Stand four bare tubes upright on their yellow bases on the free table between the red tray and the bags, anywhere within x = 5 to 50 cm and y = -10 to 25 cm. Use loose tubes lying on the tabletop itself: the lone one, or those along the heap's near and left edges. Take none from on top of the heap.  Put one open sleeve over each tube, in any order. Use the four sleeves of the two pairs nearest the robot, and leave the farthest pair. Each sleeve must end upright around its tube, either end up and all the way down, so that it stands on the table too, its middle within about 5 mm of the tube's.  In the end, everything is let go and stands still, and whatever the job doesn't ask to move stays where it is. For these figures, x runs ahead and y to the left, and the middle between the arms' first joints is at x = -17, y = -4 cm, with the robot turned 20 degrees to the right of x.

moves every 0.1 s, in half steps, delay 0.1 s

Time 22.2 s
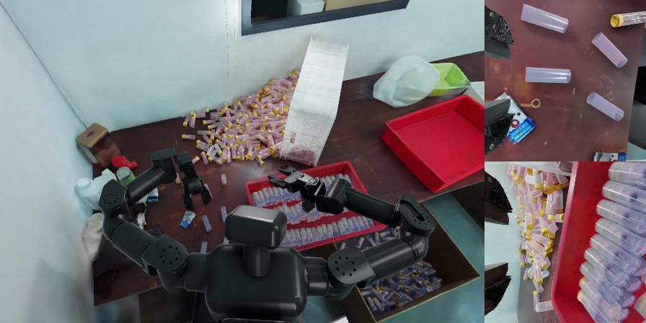C556 R534771417450555567420499440046e630712323 L450796384515591462409498459048e393720343

R498494501 L512508479487504494500
R498494501 L509506484491504495500
R498494501 L508504488493504496500e507490510
L505504491495502496500e507486510
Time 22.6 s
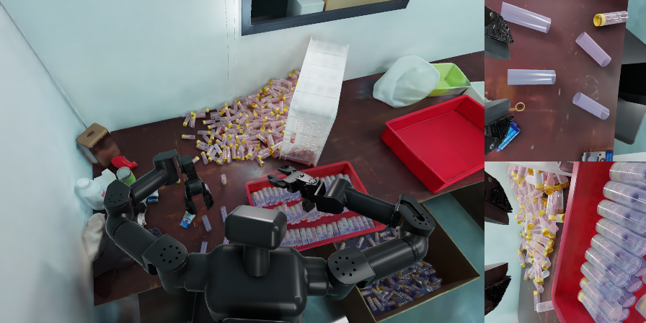C556 R534771417450555567420499440046e630712323 L453798379518587454408499461048e395722345

L504502495497502497500
L504504495495502496500
L505506495495502496500
L502506494494502498500
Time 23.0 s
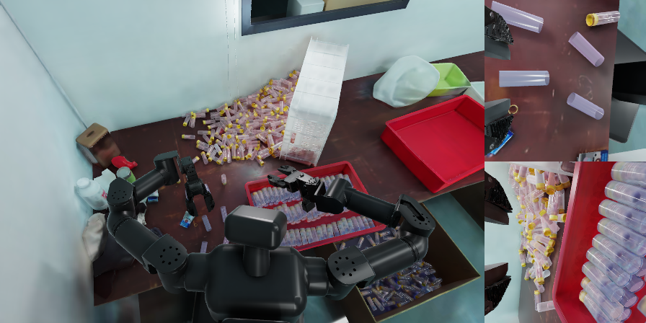C556 R534771417450554567420499440046e630712323 L454799378520585451407500463048e397721347

hold
Le501490504
Le501488504
L499496504
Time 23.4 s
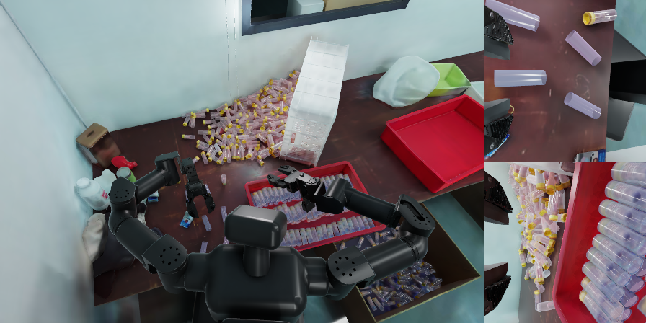C556 R534770417450554567420499440046e630712323 L455800377520583449407500463048e398721348

L501498504
L501498504
L499498504
hold
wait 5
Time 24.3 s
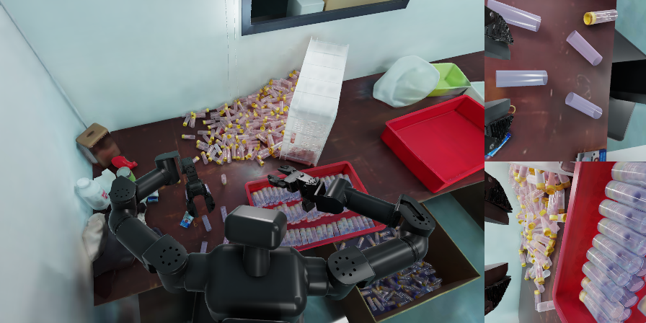C556 R534770417450554567420499440046e630712323 L455800377520584449407500464048e398721348

L501512496
L504526493502496501500
L503534488
L501530488
L503524490
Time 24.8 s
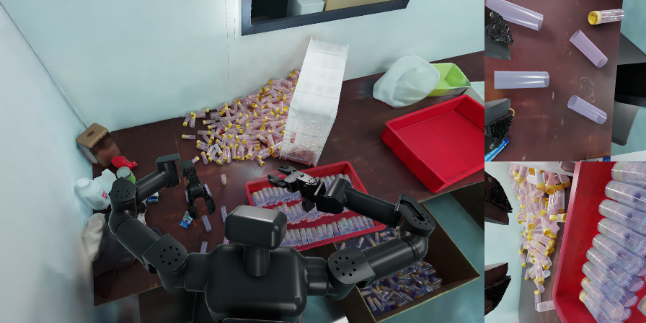C556 R534770417450554567420499440046e630712323 L455804376521584450408500462048e398722348

L502520492
L502516494498498499500
L502514494
L504514495500500500491
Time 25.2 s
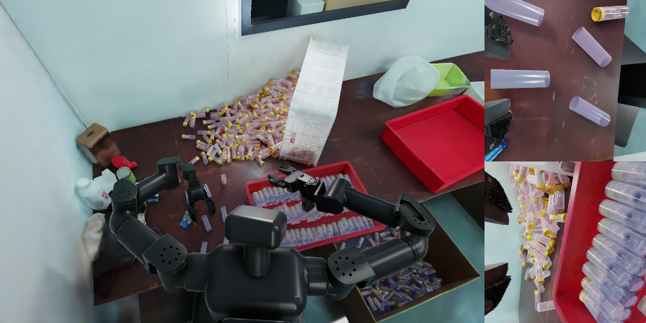C556 R534770417450554567420499440046e630712323 L455808375521584450408500461048e398723347

L504514495500500500491
L502514494500500500493
L501510496500500500473e505496505
L501504498500502500475e505494505
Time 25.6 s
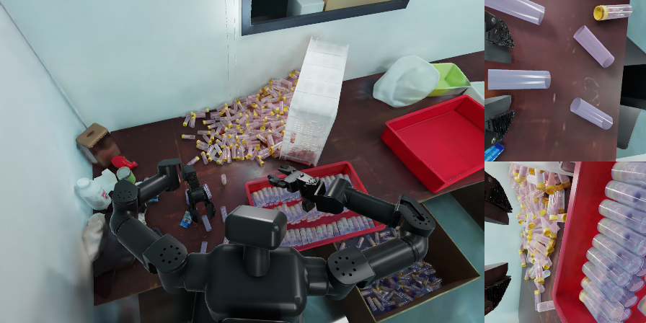C556 R534770417450554567420499440046e630712323 L456810375522584450408500460037e398724347

L500500500500502500481
L500500500500500500490
L500500500499500502490
L501500498499500502490
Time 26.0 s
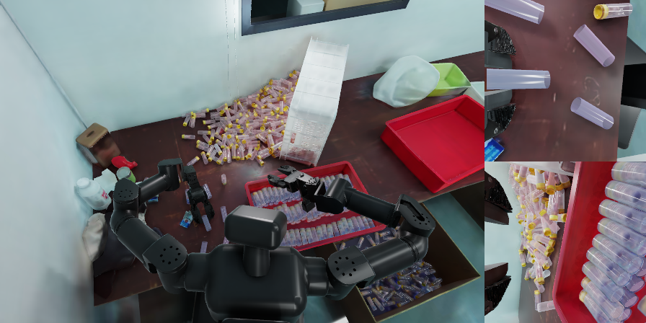C556 R534770417450554567420499440046e630712323 L456810375522584450408500461025e398723348

hold
hold
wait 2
L500486500
L500474500
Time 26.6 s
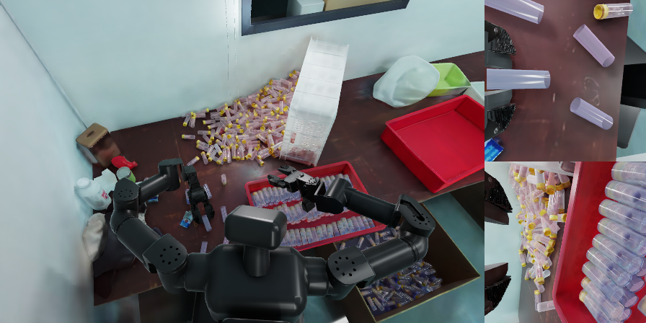C556 R534770417450554567420499440046e630712323 L456810374521584450408500461025e398723348

L494450513512500503490
L487432523519502506490
L471426550529504508490
L459436569535504510490
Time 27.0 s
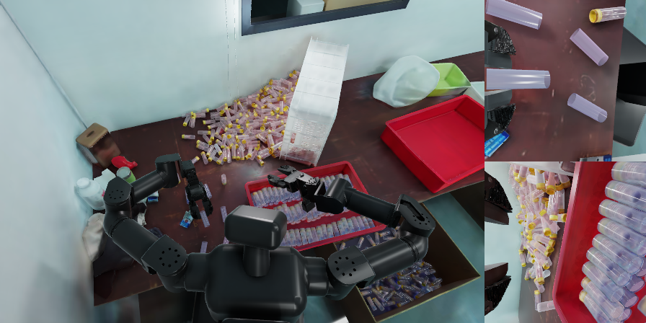C556 R534770417450554567420499440046e630712323 L453798379516590460407500462025e394717345

L459450569531502509490
L461460562524502509490
L463464556523502509490
L477476537515500504490
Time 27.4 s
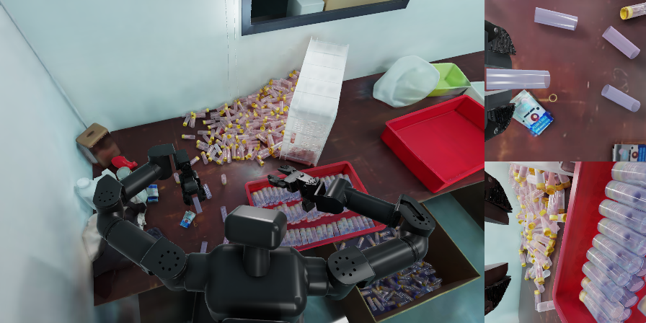C556 R534770417450554567420499440046e630712323 L444790392509597478407501464026e391711342

L476478539515500504490
L469474549519502506490
L464464560523502507490
L476476539515500504490
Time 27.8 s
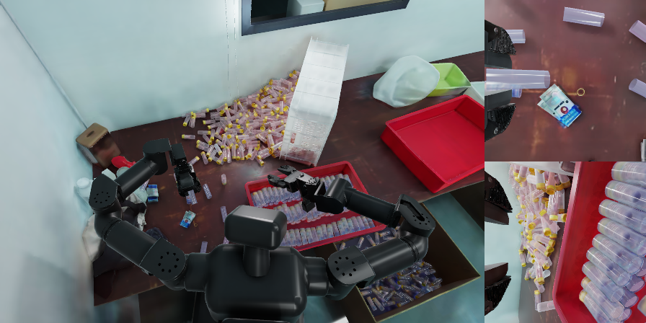C556 R534770417450554567420499440046e630712323 L439785399506599488406501465026e390709342

L478482540515500504490
L466484553521502508490
L461478562525502507490
L477486537513500504490
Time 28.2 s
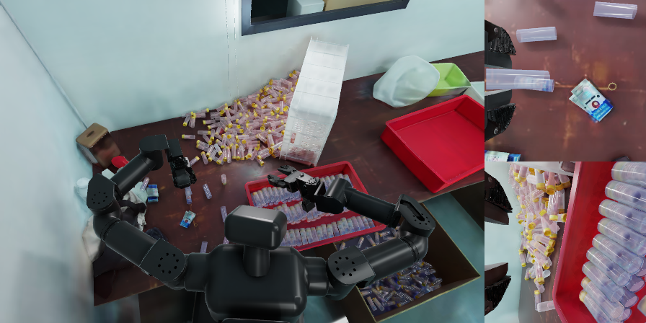C556 R534770417450554567420499440046e630712323 L432781411500600504406502467026e390708341

L474492538513500504490
L466496555519502507490
L459494563523502509490
L478496540515502504490
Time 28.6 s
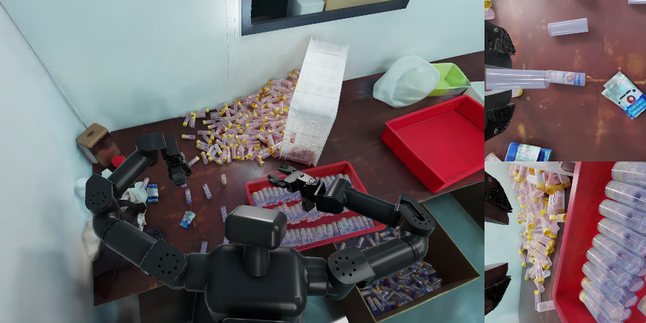C556 R534770417450554567420499440046e630712323 L427780419496599514405501468026e390707341

L476496539513500504490
L469498551519502506490
L464498552519502507490
L474498538513500506490
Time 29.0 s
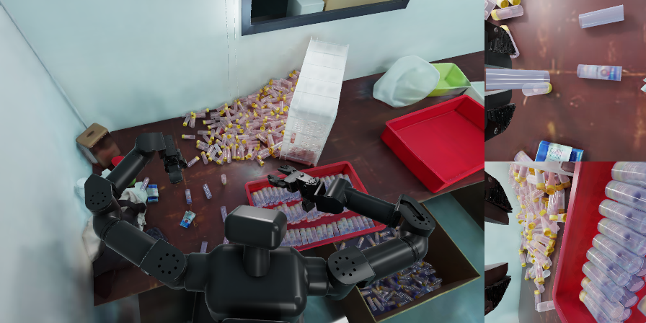C556 R534770417450554567420499440046e630712323 L421780429493596527405501469026e390707341

L480500532513500504490
L485504529513502504490
L484506520509502505490
L487504517508500502490
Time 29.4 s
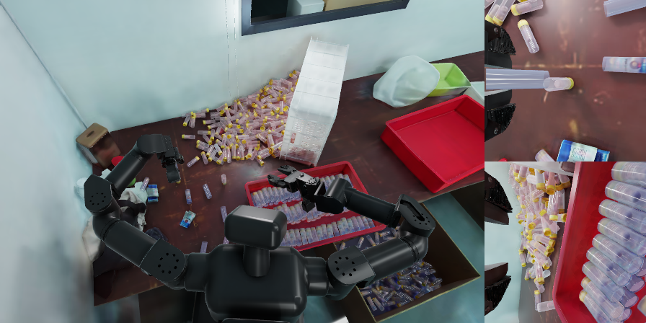C556 R534770417450554567420499440046e630712323 L416780435489593536405501470026e390707341

L490502514508500502490
L490502512508500502490
L495502511506500502490
L496502505
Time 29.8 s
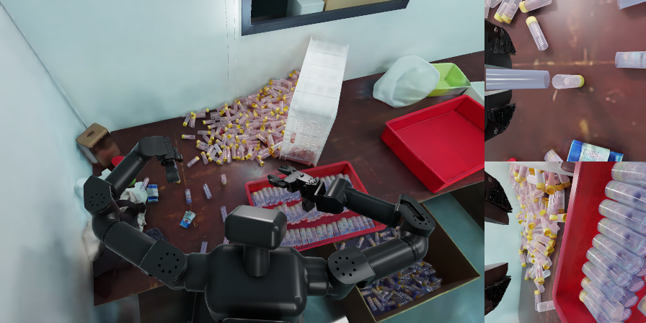C556 R534770417450554567420499440046e630712323 L414780438488590541405501470026e389708340

L496506505506502502490
L496508507510502503490
L495510503506500502490
L500506500
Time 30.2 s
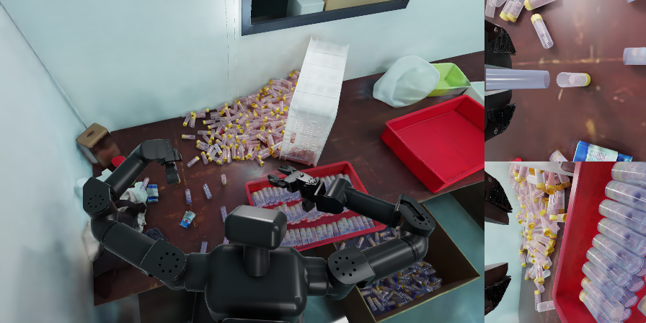C556 R534770417450554567420499440046e630712323 L413781440487588545404501470026e388708339

hold
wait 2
L501506498
L501512496
L501514496
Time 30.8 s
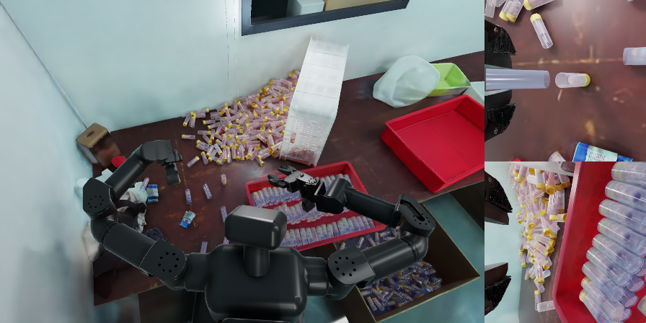C556 R534770417450554567420499440046e630712323 L414782440487588545404501470026e388709339

L500516494
L499510496
L500508492
L503506490
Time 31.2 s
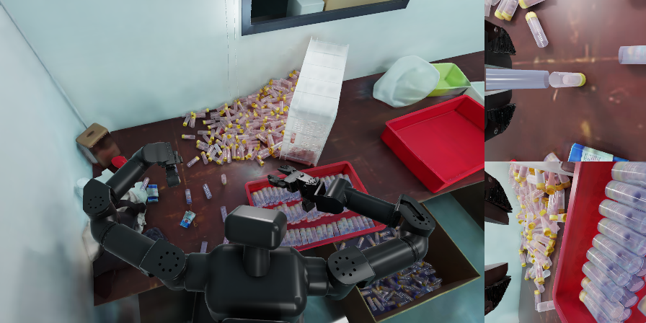C556 R534770417450554567420499440046e630712323 L414784439487588545404501470026e388710338

L503508488
L502506486
L502504486
L501502488
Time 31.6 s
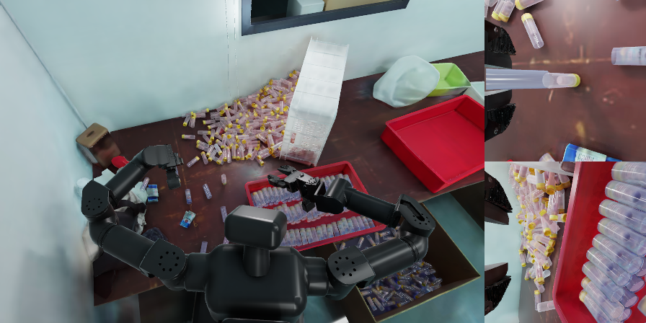C556 R534770417450554567420499440046e630712323 L415785437487588546404501471026e386710336

L501502488505500504490
L501502488511500505490
L503504488507502504490
L503504488512500503490
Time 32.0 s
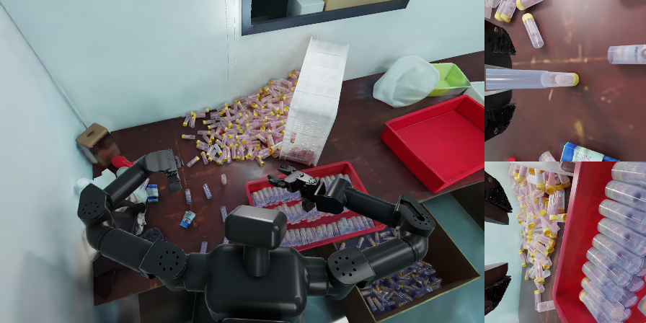C556 R534770417450554567420499440046e630712323 L415785435485585550404500471026e384711333

L503502490519500506490
L502508484519502506490
L504508487519500506490
L503510488521500508490
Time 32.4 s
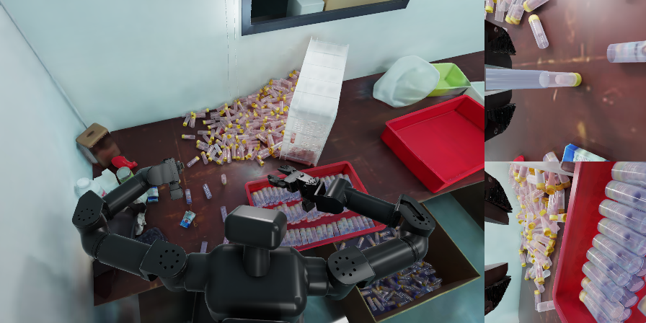C556 R534770417450554567420499440046e630712323 L415784434482577561404501471026e382712327

L504514487521500508490
L502516486519500506490
L501518488517500505490
L503516490511500505490
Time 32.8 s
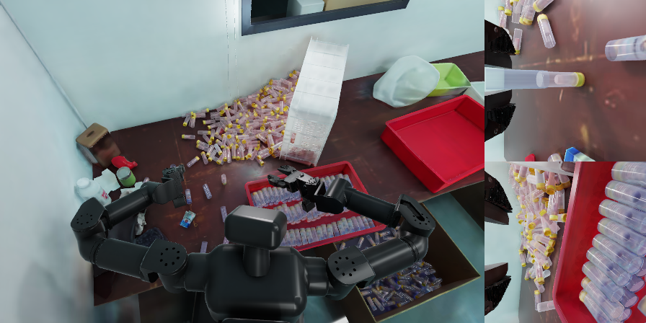C556 R534770417450554567420499440046e630712323 L416785432478565573404501470026e380714323

L502512492
L501504496
hold
hold
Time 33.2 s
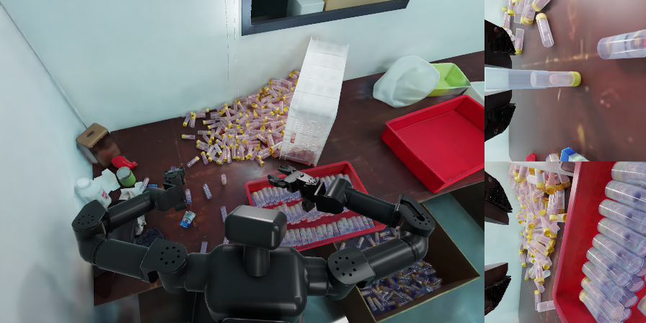C556 R534770417450554567420499440046e630712323 L416787431477562575404500471026e380716322

hold
hold
L501510498506500502490
L501518498512500503490
L504534493510502503490
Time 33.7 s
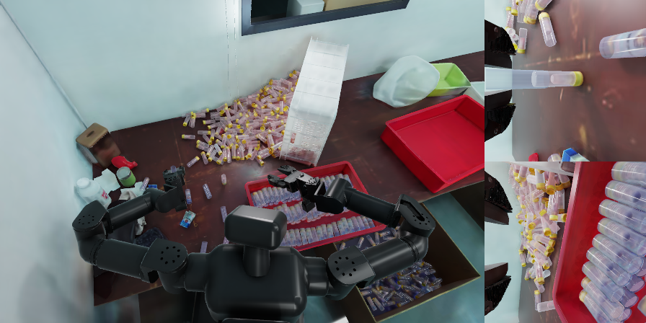C556 R534770417450554567420499440046e630712323 L415787432476559577405500470026e380716322

L506538493510502503490
L502540494506500502490
L501538496
L500528500
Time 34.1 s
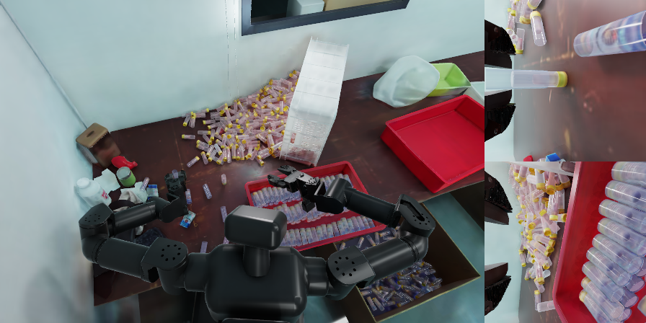C556 R534770417450554567420499440046e630712323 L416794431475554580404500470026e381720323

L502514501
L502512501
L499512502
L500516500
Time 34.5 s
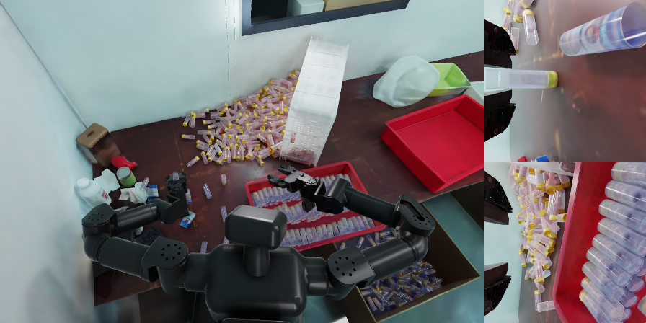C556 R534770417450554567420499440046e630712323 L416797431475554580404500470026e382721324

L500514500
L502514501
L501514502
L502508501502502501519
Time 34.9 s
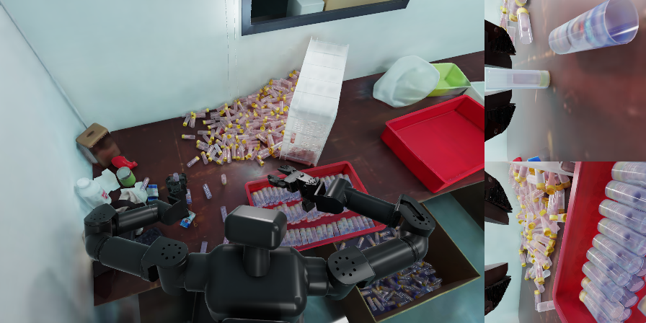C556 R534770417450554567420499440046e630712323 L416800431475554580404500470026e382722325

L500504500499502502519
L501504498499500502515
L499500502500498500506
hold
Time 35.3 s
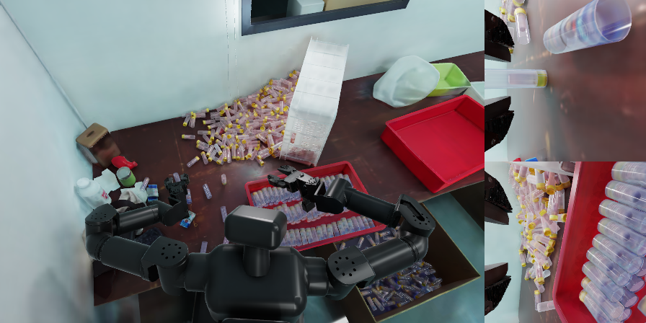C556 R534770417450554567420499440046e630712323 L416801430475554581404500471042e382723325

hold
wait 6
L500484500500500500506
L500472500498500499506
L505450497491502495500
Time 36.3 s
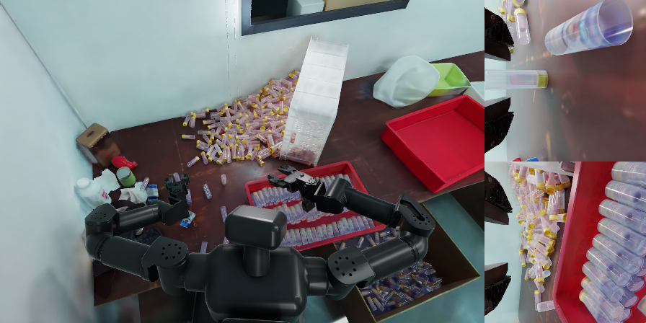C556 R534770417450554567420499440046e630712323 L416800430475555580404499471045e382722325

L510438495483502495500
L526446489475500493500
L541468481468500489500
L555488474466502488500
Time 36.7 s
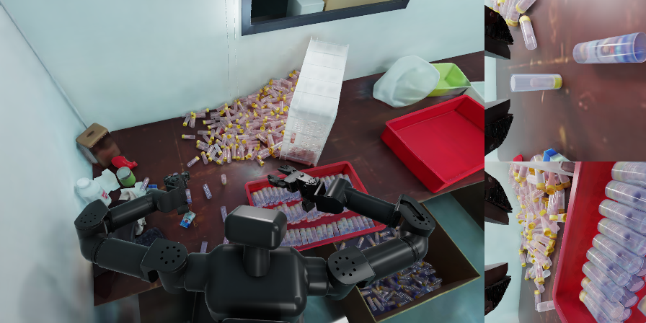C556 R534770417450554567420499440046e630712323 L420792427478569569404499471048e381716324

L558494473468502489500
L559502467465504490500
L557502468465502490500
L559502469465502490500
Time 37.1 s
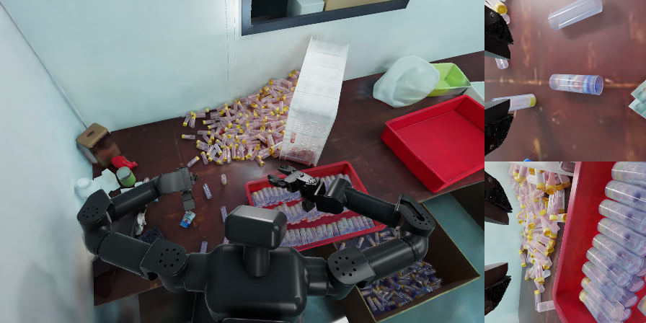C556 R534770417450554567420499440046e630712323 L431793419485586548404499472048e384714331

L557504468463502490500
L557506468463502490500
L557506468465500490500e535512545
L558506465463500490500e537516544
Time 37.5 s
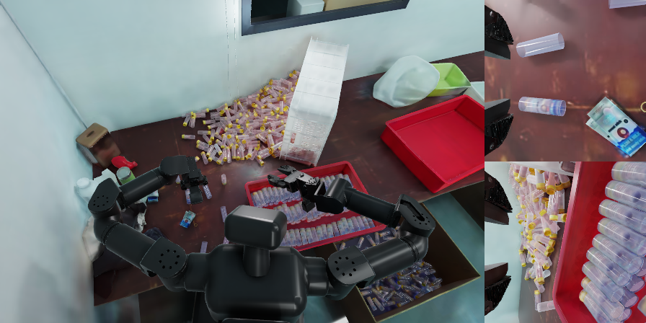C556 R534770417450554567420499440046e630712323 L443794412492597523404498474048e390713340

L559510463462502489500
L558510465463502490500
L556510464463500490500
L555512462463502490500
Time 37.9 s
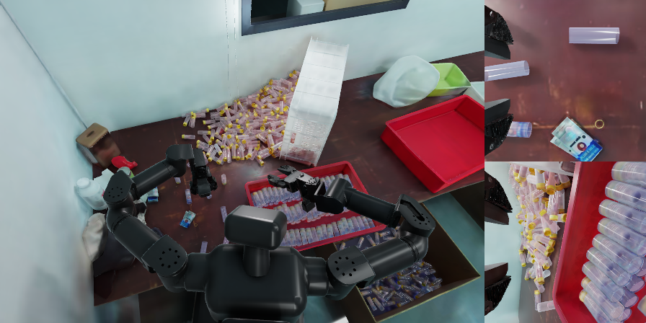C556 R534770417450554567420499440046e630712323 L456795404500600496403499475048e398716350

L555512462463502491500
L552512463463500491500
L547510468469500491500
L534510476477500493500
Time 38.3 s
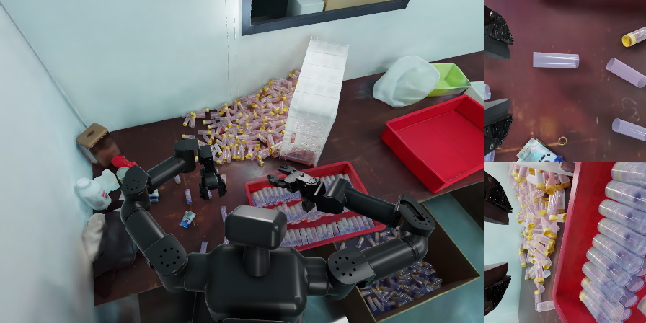C556 R534770417450554567420499440046e630712323 L467796396507595470403500476048e408719357

L526510481480500496500
L522510481482500497500e532496520
L518510482485502496500e529490517
L509508490490502499500
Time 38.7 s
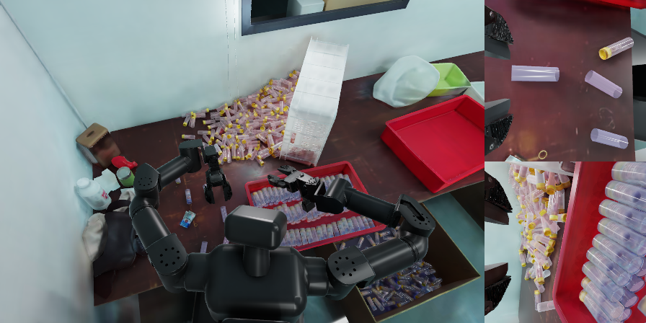C556 R534770417450554567420499440046e630712323 L473798392511589456403501477048e415721361

L509508492492500500500
L509506492492500498500
L507508491492500498500
L507510491492500500500e520494510
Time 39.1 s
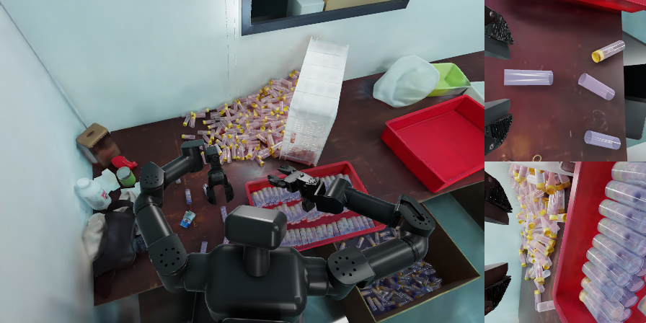C556 R534770417450554567420499440046e630712323 L475798390512587451403501477048e419722362

L509510490490500499500e523492513
L501506496
L496506499
hold
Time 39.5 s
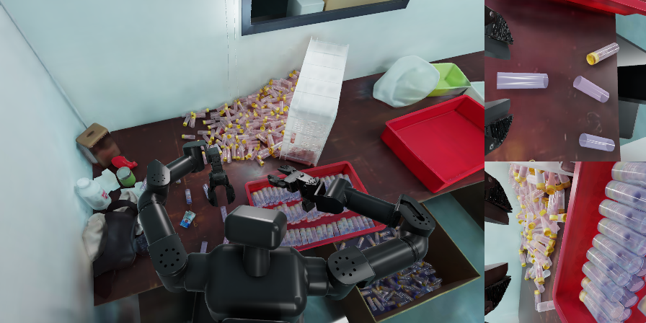C556 R534770417450554567420499440046e630712323 L476800389513584447403500477048e422721364

hold
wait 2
L500514494
L501528488
L502532486
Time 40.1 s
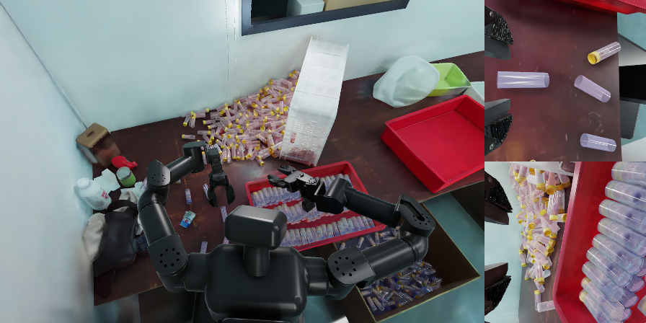C556 R534770417450554567420499440046e630712323 L476801389513584447403500477048e422722364

L501528488
L503522490
L502518492e507496504
L502516494e509492505
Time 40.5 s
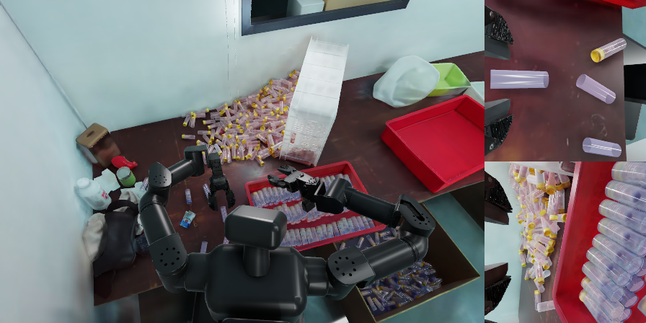C556 R534770417450554567420499440046e630712323 L476807386513584447403500477048e423724364

L498510499
L498510499500500500490
L501512498501500498490
L501514496500500500492
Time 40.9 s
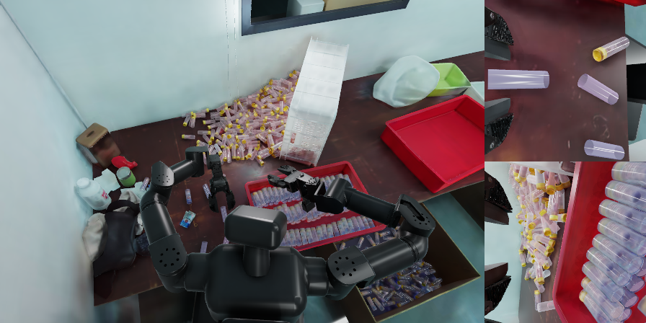C556 R534770417450554567420499440046e630712323 L476809386513584447403500477044e424723364

L501508498500500500473
L502504499500500500475
L500502500500500500481
L500502500500500500490
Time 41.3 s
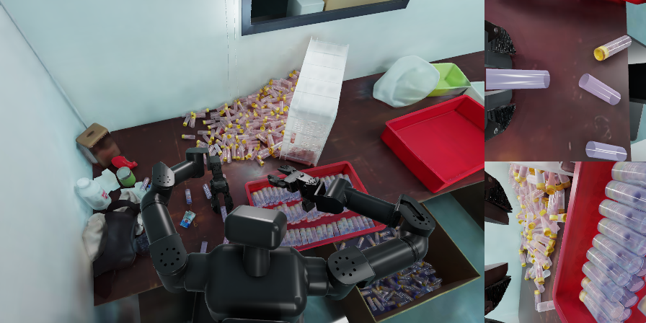C556 R534770417450554567420499440046e630712323 L477810385512584447403500478026e424724364

L500502500500500500490
L500502500500500500490
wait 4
L500488500
L500474500502500501490
L499444504512502501490
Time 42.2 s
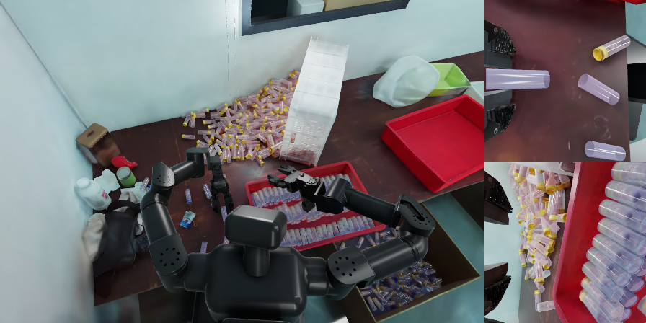C556 R534770417450554567420499440046e630712323 L477809385512584447403500478026e423723364

L499422510520504502490
L499418531531508501490
L499430546537510502490
L500442558537508502490
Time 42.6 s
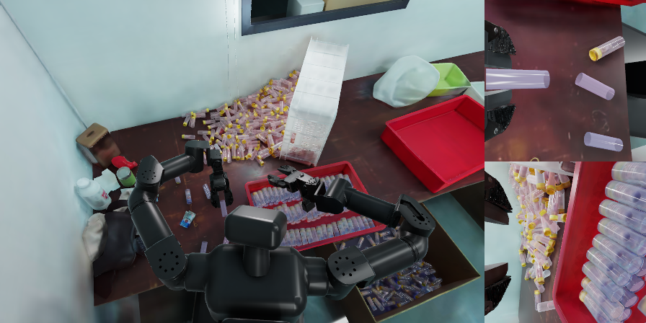C556 R534770417450554567420499440046e630712323 L476796389509592461402501482026e416712362

L502452565535508502490
L501470546523506500490
L502470544523506500490
L501466556529506502490
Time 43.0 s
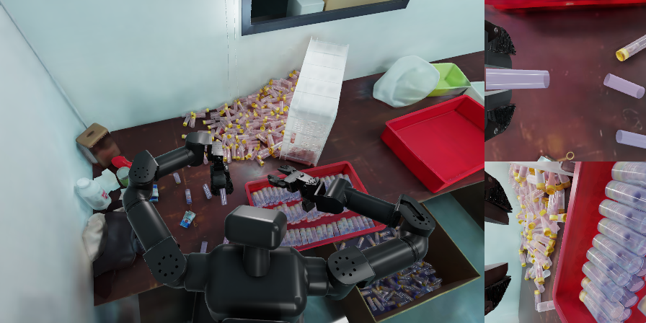C556 R534770417450554567420499440046e630712323 L476789399505598480401503487026e414705361

L503468547523504500490
L501472548523506500490e493496496
L499474560531508501490e493496496
L502480542523506500490
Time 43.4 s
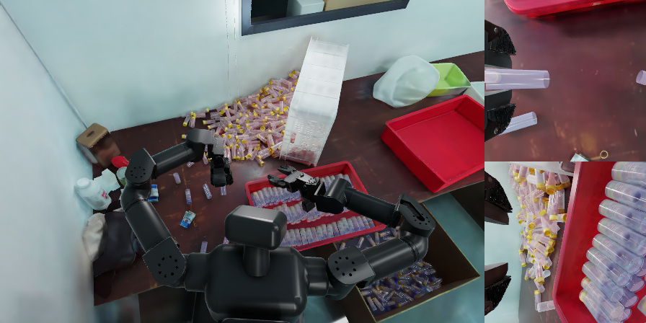C556 R534770417450554567420499440046e630712323 L476784410503600499400503492026e413702361

L503484547523506500490
L502486565529506502490
L501488548522504502490
L504490543520506502490
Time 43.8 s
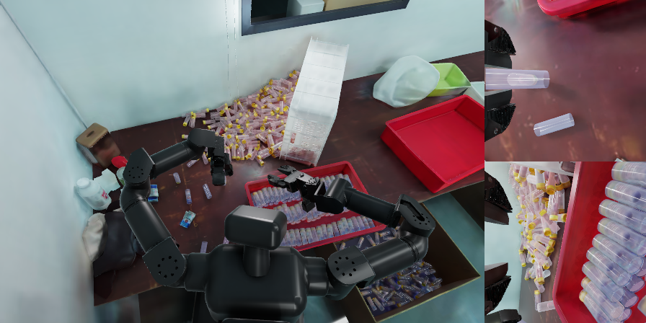C556 R534770417450554567420499440046e630712323 L476781422502598518400503497026e412701361

L503490547521506500490
L502490544521504500490
L501492532515504500490
L502496523512504501490
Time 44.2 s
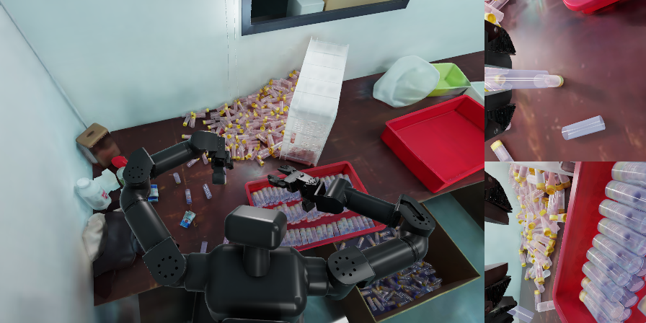C556 R534770417450554567420499440046e630712323 L476780430502595530400502501026e412701361

L502498523514504502490
L503500518513504499490
L500502515511502499490
L498500514508502500490
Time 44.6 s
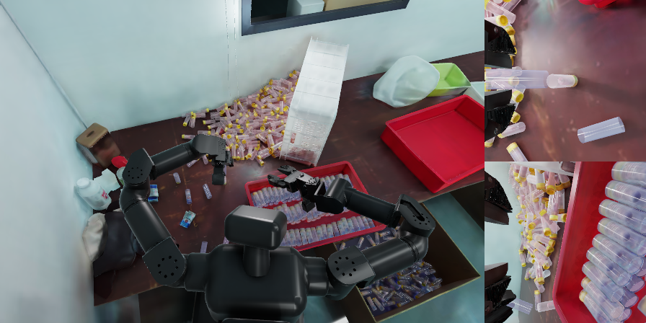C556 R534770417450554567420499440046e630712323 L476780435502592539400501503026e412702360

L501500511508502500490
L500500506e496510499
L501506504506502500490
L500506508510502501490
